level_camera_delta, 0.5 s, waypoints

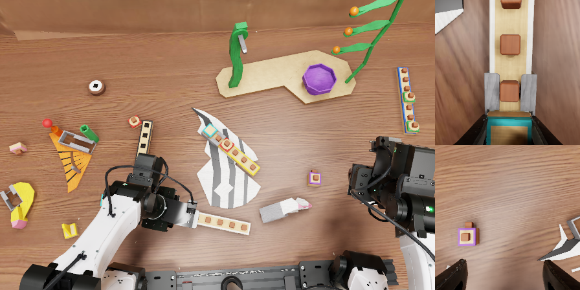R 331 713 188, 6 87 49, 99 0 -13, 57. L -117 851 124, 29 96 1, -20 7 -98, 31. Camera 888, 0 94 34, 100 0 0

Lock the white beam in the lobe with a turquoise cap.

R500500500500500500501 L487519498479499507469
